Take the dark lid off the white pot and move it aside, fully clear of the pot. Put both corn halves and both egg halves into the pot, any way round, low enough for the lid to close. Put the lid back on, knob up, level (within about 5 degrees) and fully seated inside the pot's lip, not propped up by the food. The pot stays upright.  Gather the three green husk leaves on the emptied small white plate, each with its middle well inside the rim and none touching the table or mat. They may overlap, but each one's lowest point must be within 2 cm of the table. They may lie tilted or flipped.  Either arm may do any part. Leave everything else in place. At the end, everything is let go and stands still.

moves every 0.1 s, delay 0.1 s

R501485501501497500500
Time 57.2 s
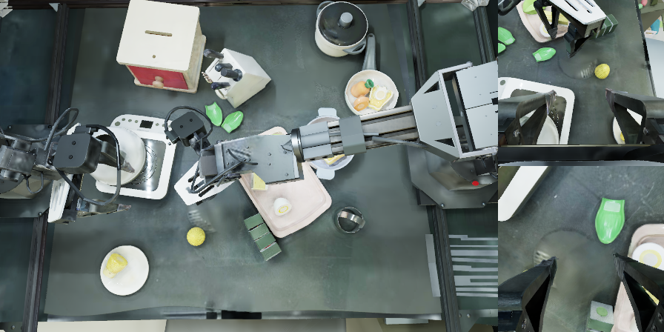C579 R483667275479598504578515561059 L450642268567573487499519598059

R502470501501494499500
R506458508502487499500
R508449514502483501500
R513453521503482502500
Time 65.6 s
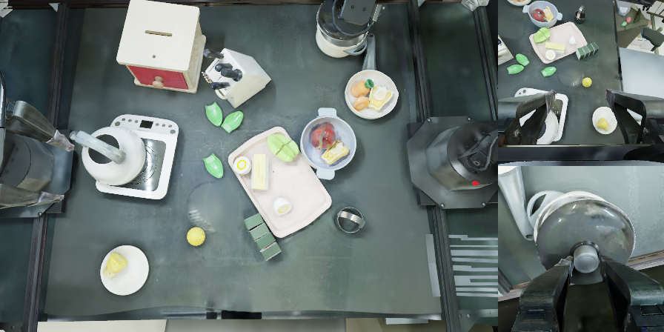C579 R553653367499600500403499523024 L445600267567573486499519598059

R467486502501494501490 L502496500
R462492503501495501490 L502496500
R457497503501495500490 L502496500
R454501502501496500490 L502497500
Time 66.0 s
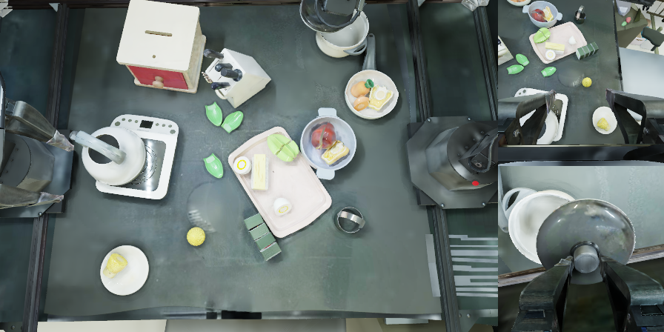C579 R542649368499600501401499516024 L445600267567573486499519598059

R454504503501497501490 L502497500
R455506503501497501490
R470503502
R474504501501498501490
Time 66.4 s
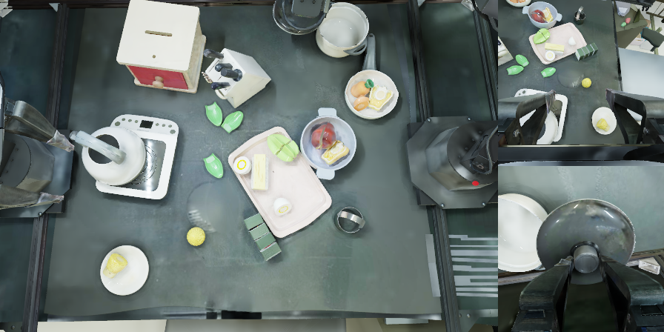C579 R529652369499600501401499512024 L445599267567573486499519598059

R475506502501498501490
R473507501502497501490
R480503499502498501490
R485502499
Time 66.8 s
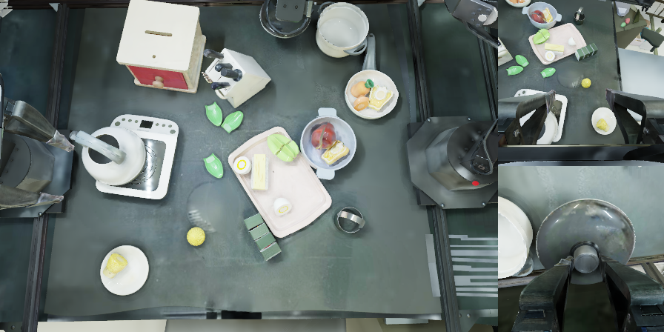C579 R522656369500600501400500510024 L445599267567573486500519598059

R488504500
R489505500501499502490
R490503499
R490502499
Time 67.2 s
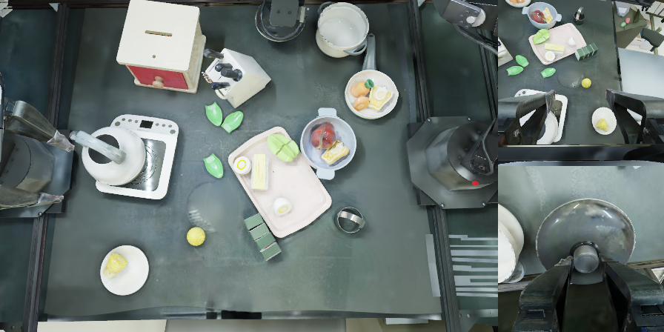C579 R520660370500600501400500509024 L445599267567573486500519598059

R490502499
R489502499
R490501499
R490498498
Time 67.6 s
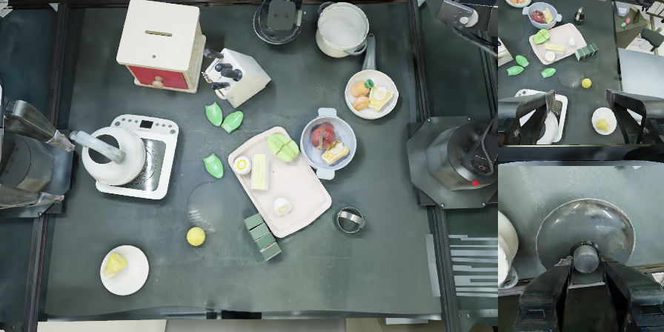C579 R519663370500600501400500509024 L445599267567573486500519598059

R491495498
R492495498
R492494498
R492493498
R493494498
R493494498
R493494499
R493494498
R492493498
R493494498
R493494498
R493493499
R490501498501499503490
R488509496502499503490
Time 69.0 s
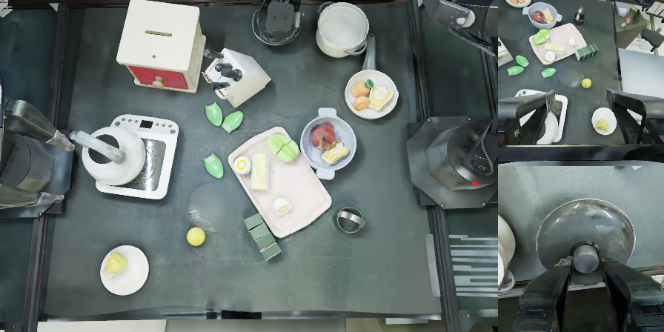C579 R518664370499600501400499509024 L445599267567573486500519598059

R489515496502498502490
R492519494
R494516495
R495512496
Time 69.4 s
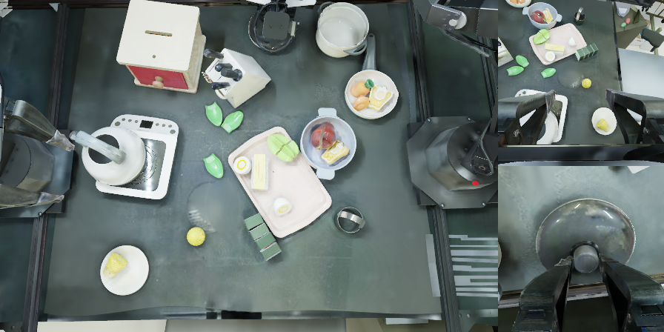C579 R516670370498600502400498508024 L445599267567573486500519598059

R496508497
R496507497
R497503497500500501514
R497500497500500501514
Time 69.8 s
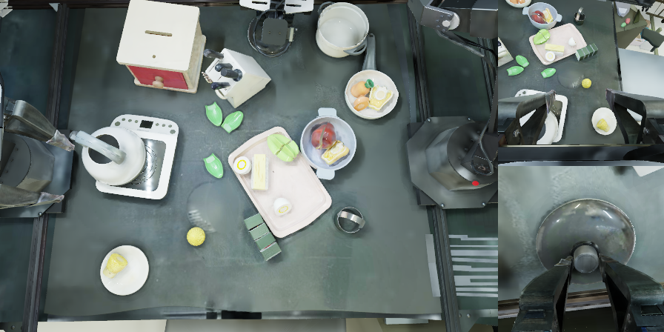C579 R516674370498600502400498508025 L445599267567573486500519598059

R496498497500500501510
R496497497
R496497497
R496497497
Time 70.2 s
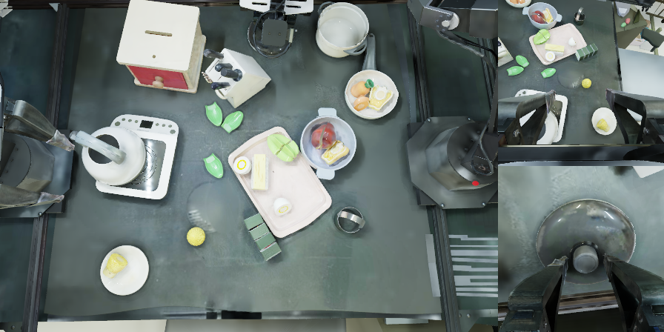C579 R516674370497600502400497508036 L445599267567573486500519598059

R497497497
R495478499
R494460500
R496444491501502502505
R497435480501503505505
R498444470501502505505
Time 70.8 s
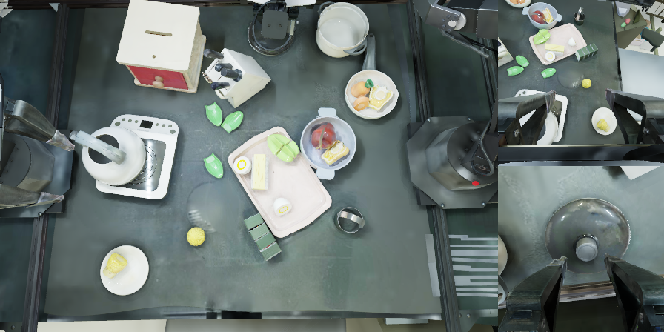C579 R517665368499600500401499510039 L445599267567573486500519598059

R502461463501502504500
R504475460501501503500
R504482459500501502500
R505486459500501502500
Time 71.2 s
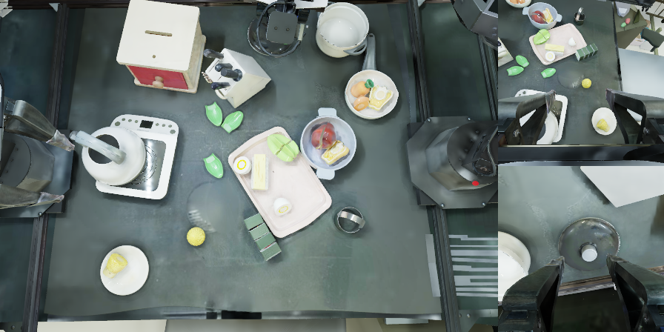C579 R518653356496600500401496513042 L445599267567573486500519598059

R506489459500502503500
R505490458500501503506
R506491458500501502506
R505491458500501502506
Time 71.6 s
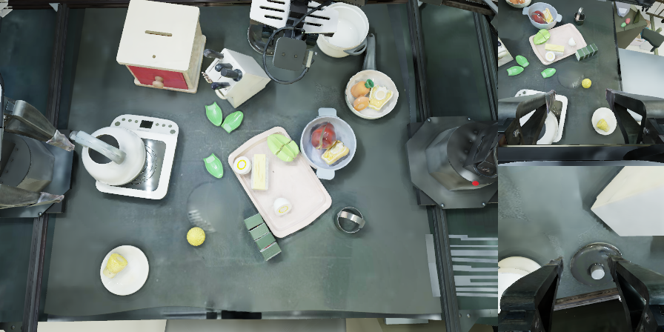C579 R521651341494600500401494515046 L445599267567573486500519598059

R505492458
R504492458500501503500
R503493457500501503500
R500494457500502502500
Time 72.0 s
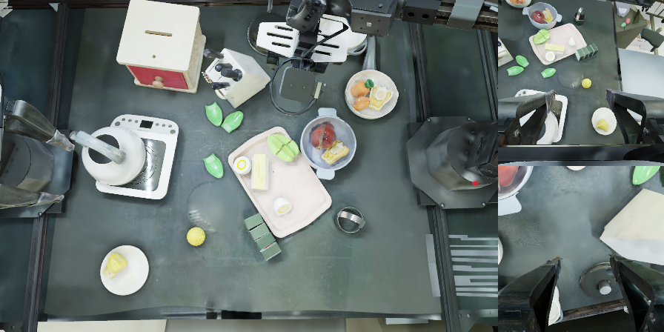C579 R523649327492600499402493517050 L445599267567573486500519598059

R499495457500502502500
R496496457499501502506
R494497458499501502506
R491497459499501502506
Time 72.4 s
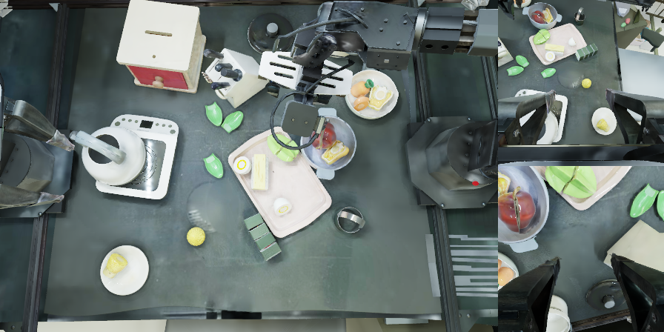C579 R523649312491600499402491520054 L445599267567573486500519598059

R490498458
R487500460500501502500
R485500460500502502500
R482501462
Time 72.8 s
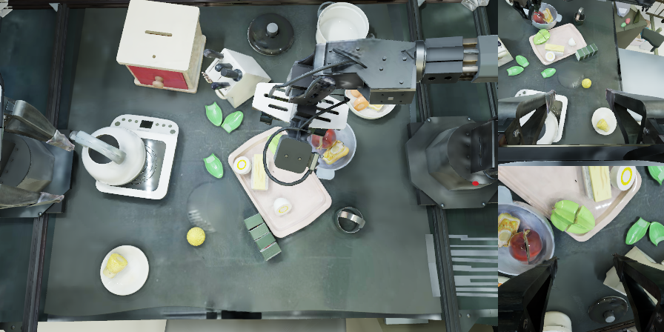C579 R520649298489599498403490523058 L445599267567573486500519598059

R478502463499501502500
R474503465
R472503466499502502500
R470503467
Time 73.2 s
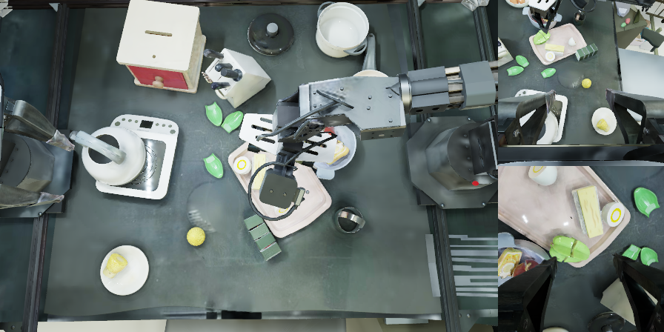C579 R514650285488599497404489525058 L445599267567573486500519598059

R469504467499501502500
R468504469499501503500
R466503470499501503500
R465504470
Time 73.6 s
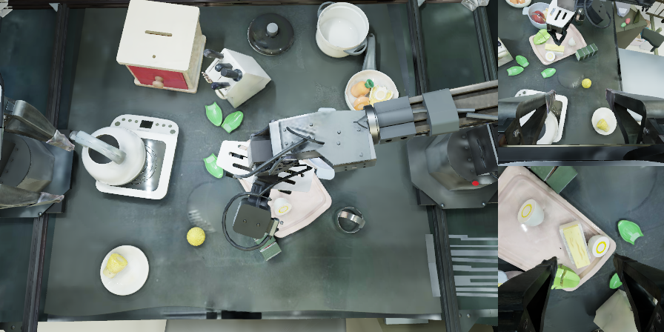C579 R504652274487599496405488528058 L445599267567573486500519598059

R465503470500501502500
R466504470499502502500
R466503470499502502500
R466502471499501503500
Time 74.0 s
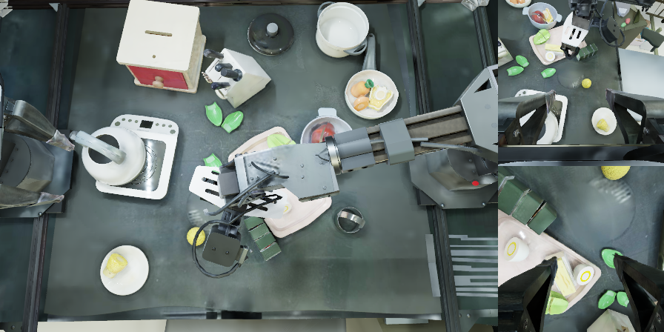C579 R493655264486599495405488530058 L445599267567573486500519598059

R467503471
R477500480
R479500481500501502500
R478500482499502503500
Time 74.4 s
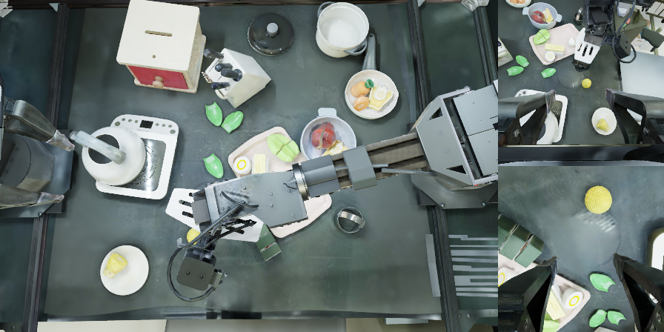C579 R485657256485599495406487531058 L445599267567573486500519598059

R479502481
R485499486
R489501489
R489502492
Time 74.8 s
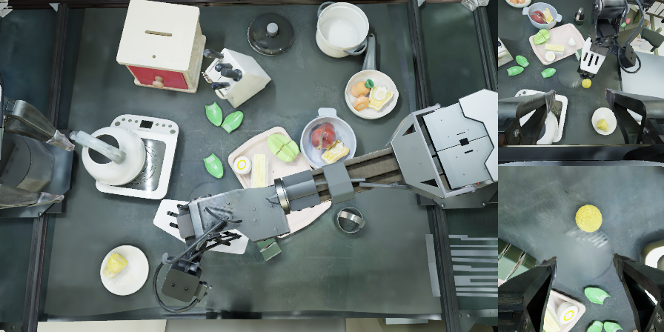C579 R480660252484599495406487532058 L445599267567573486500519598059

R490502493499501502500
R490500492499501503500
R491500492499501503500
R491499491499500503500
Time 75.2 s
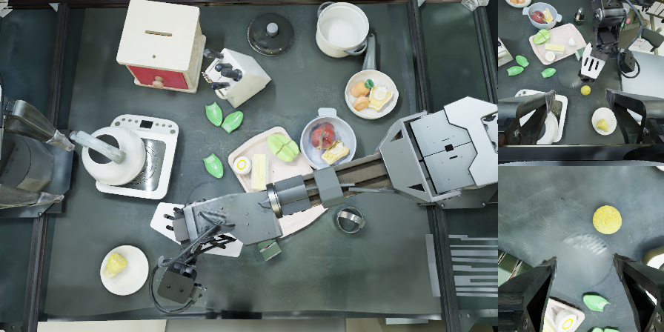C579 R478663251485599495407487533058 L445599267567573486500519598059

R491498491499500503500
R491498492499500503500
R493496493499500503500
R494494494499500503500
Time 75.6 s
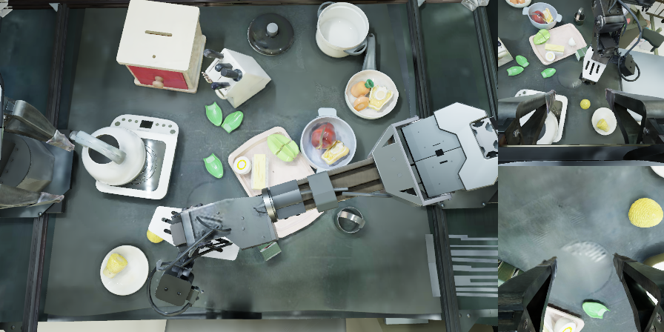C579 R476665249484599495407487534058 L445599267567573486500519598059

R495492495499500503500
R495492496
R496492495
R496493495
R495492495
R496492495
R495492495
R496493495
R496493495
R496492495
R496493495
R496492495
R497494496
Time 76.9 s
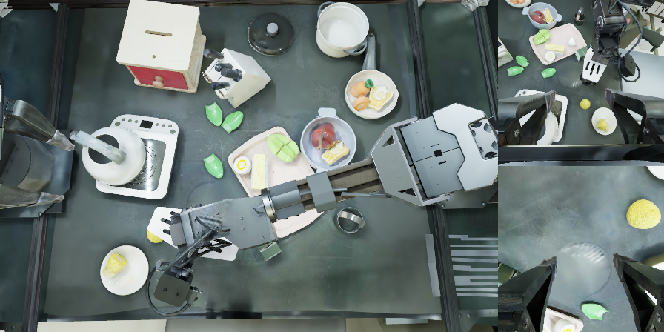C579 R476665249483598494407486534058 L445599267567573486500519598059

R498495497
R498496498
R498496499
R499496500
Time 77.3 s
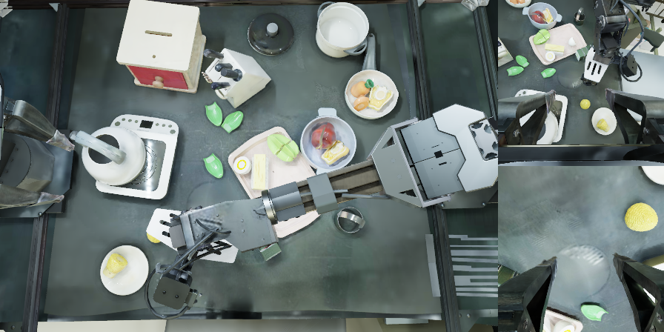C579 R475664248483598494407486534058 L445599267567573486500519598059

R499497500
R499497500
R499497500
R500497500
R500497500
R499497500
R499497500
R499498500
R500497500
R500497500
R498486500498502504500
R496475501495504507500
R494473503491507511500
R492475505488509515500
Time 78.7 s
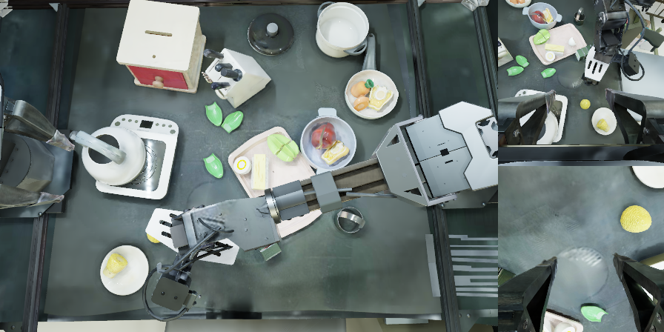C579 R475662247478597491408483536058 L445599267567573486500519598059

R489482510486510516500
R487485514485511516500
R487490514485511515500
R487491514485510516500
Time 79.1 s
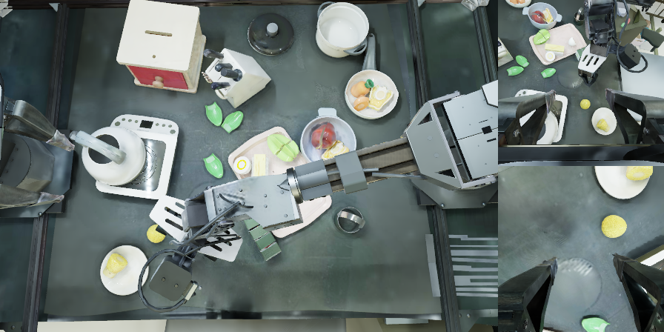C579 R471658247461589477417476549058 L445599267567573486500519598059

R487495512484509515500
R486498512484509515500
R486501513483510514500
R487503513482510513500
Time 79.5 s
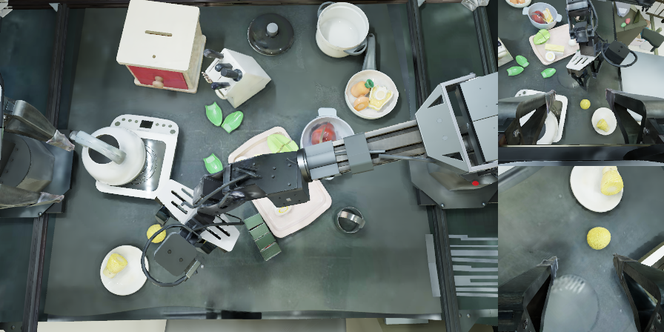C579 R466658248444575465425473560058 L445599267567573486500519598059

R492500511487508509500
R494503509491507504500
R496508507494505502500
R496511505495503501500
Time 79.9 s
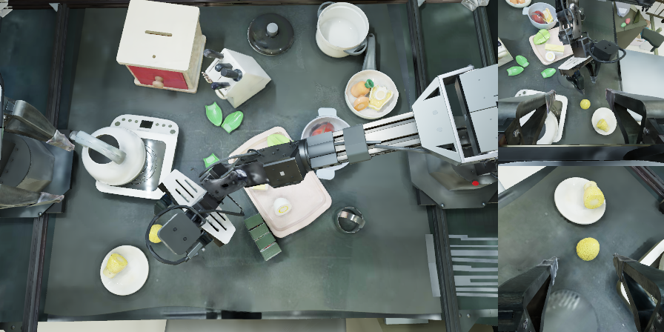C579 R463658249434563459432474569058 L445599267567573486500519598059

R497514507496503500500
R497514509497503500500
R497514508497503500500
R497514508497503500500
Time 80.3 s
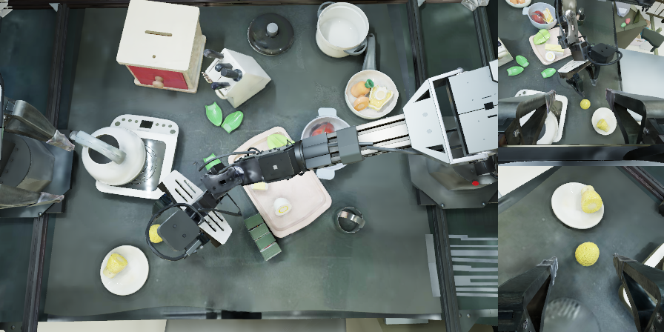C579 R461660249432559457434475571058 L445599267567573486500519598059

R499511507498502499500
R501508507
R502507507
R502507508
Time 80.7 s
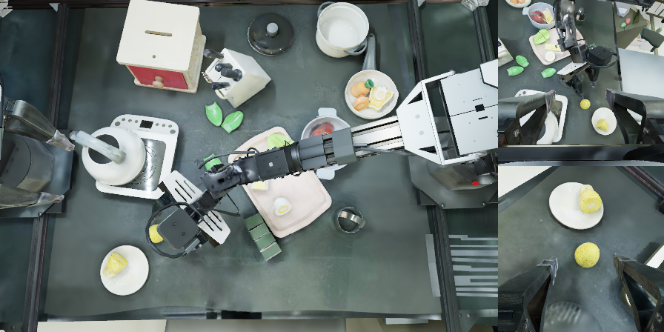C579 R460661249431558457435476572058 L445599267567573486500519598059

R502505507
R502507507
R502506507
R502506507
R502507508
R502506507
R502507508
R502507508
R502507507
R499508507499505494500
R496509507498509489500
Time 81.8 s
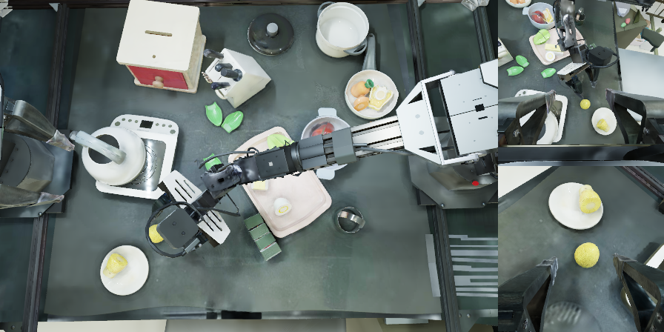C579 R460662249431558457436478573058 L445599267567573486500519598059

R492508506498511487500
R490507503499511486500
R491508500500511486500
R492509498500511486500
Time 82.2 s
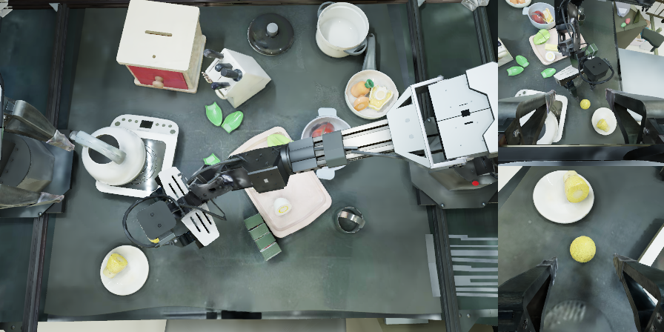C579 R457664251436568465447493584058 L445599267567573486500519598059

R490513498502506492500
R489519498503502496500
R488523498
R488523497
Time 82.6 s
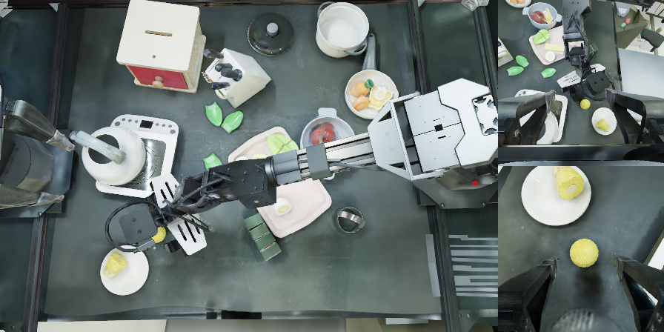C579 R454669250440574470454498589058 L445599267567573486500519598059

R492518497
R494513497
R495508498
R495507498
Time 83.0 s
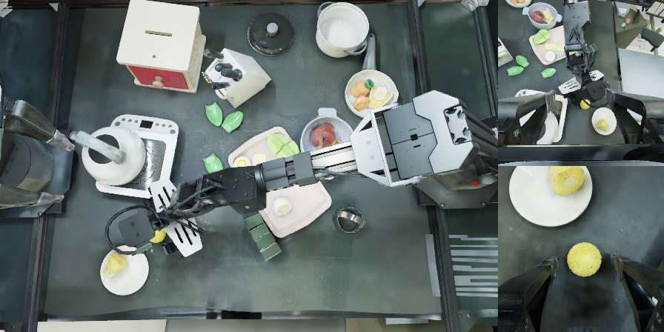C579 R452676249441575471454498589058 L445599267567573486500519598059

R496504499500500501462
R497502499500500501462
R499501500500500501475
R499501501500500501487
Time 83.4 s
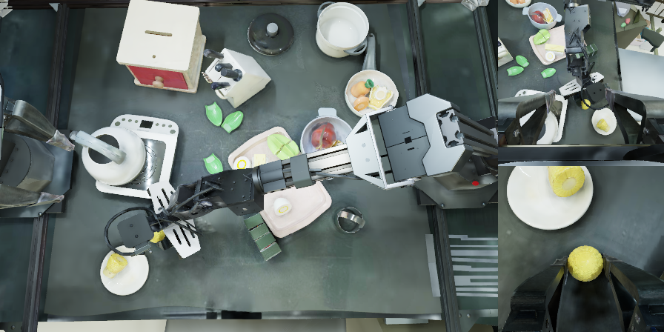C579 R451677248440574470454498589033 L445599267567573486500519598059

R500501501501499500488
R500501501501499500488
hold
hold
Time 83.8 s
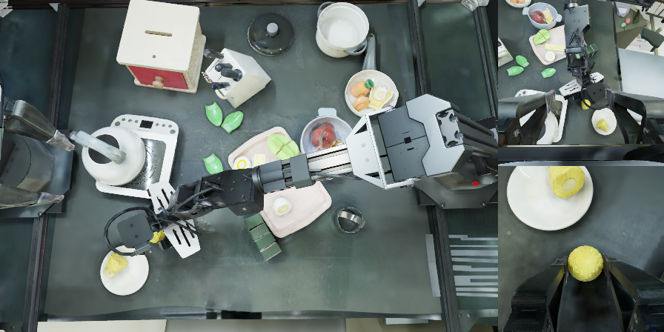C579 R451677248440574470454498589032 L445599267567573486500519598059

R500501502
R500501502
hold
R503483504500501499490
R506464506500502497490
R515445513500506492490
R521431520499509490490
R525433526499509490490
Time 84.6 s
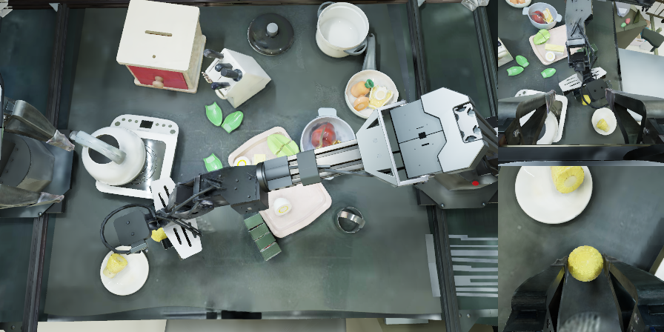C579 R456670249447580472458504591032 L445599267567573486500519598059

R527442532500509492490
R528457538501508493490
R528469536501507494490
R529477536500506495490
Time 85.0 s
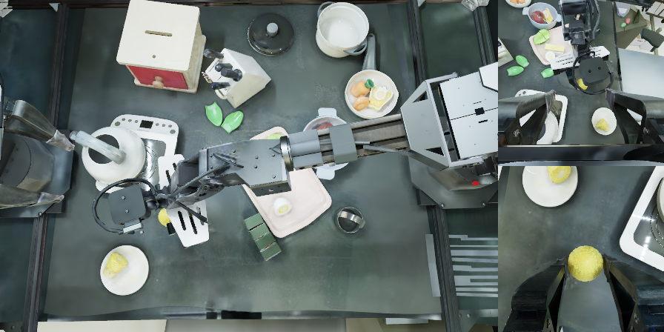C579 R465653257454585477467508594032 L445599267567573486500519598059

R529481536500506496490
R530484536500505496490
R530486536500505496490
R531488536500505496490
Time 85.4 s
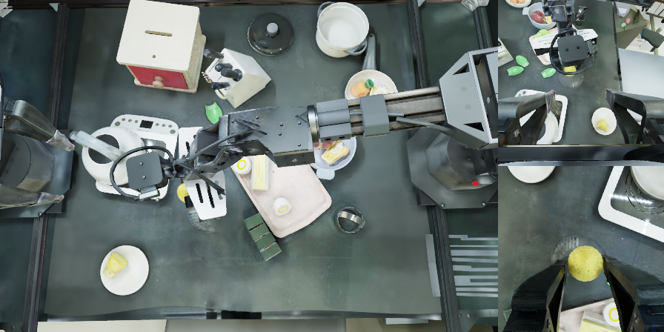C579 R474649268458588479474510596032 L445599267567573486500519598059

R530488535500505496490
R530489536500505496490
R531490535500505496490
R532491535501505496490
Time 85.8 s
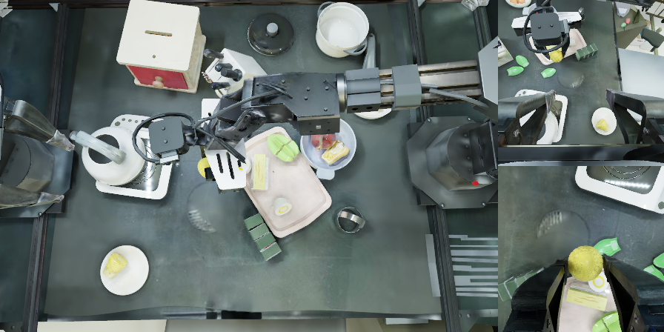C579 R484646279462591481480512597032 L445599267567573486500519598059

R532491535501505496490
R532494535501505495490
R532494535501505495490
R532496536501505495490
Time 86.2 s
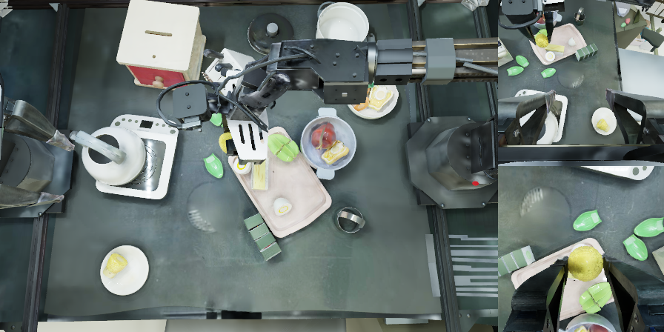C579 R494643290466593484486512598032 L445599267567573486500519598059

R532497535501504495490
R533498535501505495490
R533499535501505495490
R534500534501505495490
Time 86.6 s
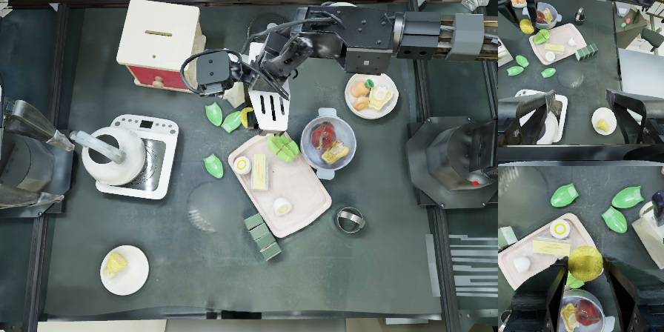C579 R504642302470594487493512599032 L445599267567573486500519598059

R534501534501505494490
R533503534501505494490
R534503534501505495490
R534504533501505495490
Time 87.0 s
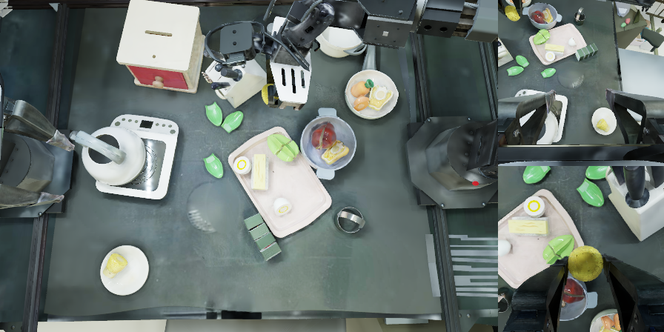C579 R513641313475596490499511599032 L445599267567573486500519598059

R534504533501505495490
R534506533501505494490
R534506533501505494490
R534507532501505494490
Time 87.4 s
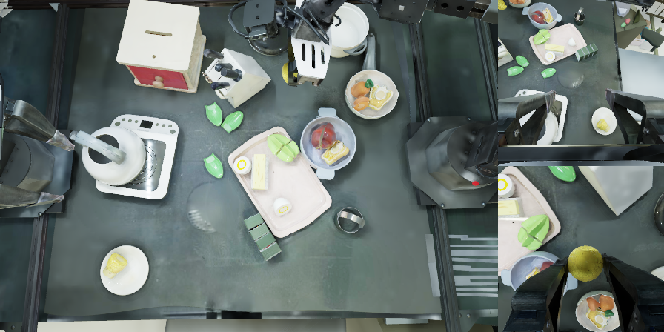C579 R523642324479598492505509599032 L445599267567573486500519598059

R534507532501505495490
R534508531501505495490
R534509531501505495490
R534509531500506495490
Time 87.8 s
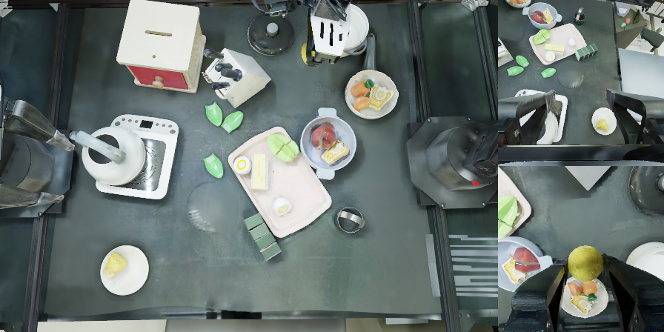C579 R533644335484599495512507599032 L445599267567573486500519598059

R535510531500505494490
R535511531500505494490
R535513530501505494490
R535514530500505494490
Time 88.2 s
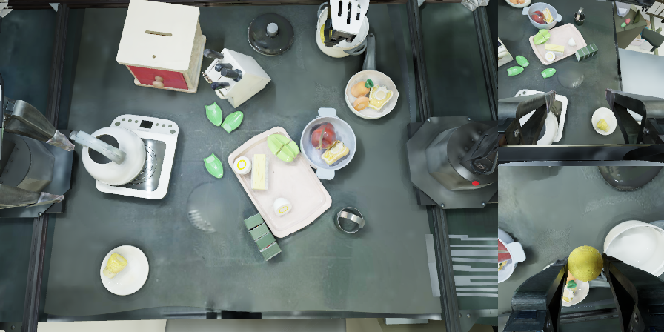C579 R543645347488599499518504598032 L445599267567573486500519598059

R534515529500505494490
R524512519499504496490
R522513517499503496490
R520514517499503496490
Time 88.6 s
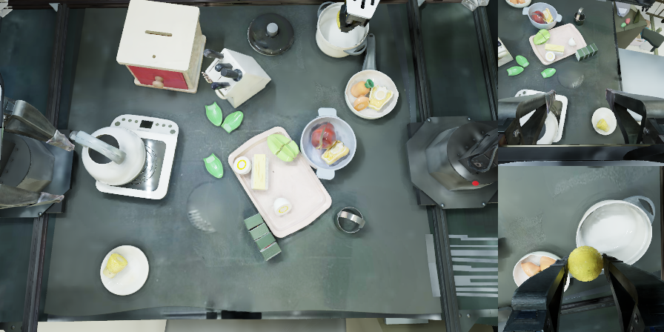C579 R552647355492600500523501597032 L445599267567573486500519598059

R521515518500503496490
R517511514500503497490
R513513510500503497490
R509514507500502497490
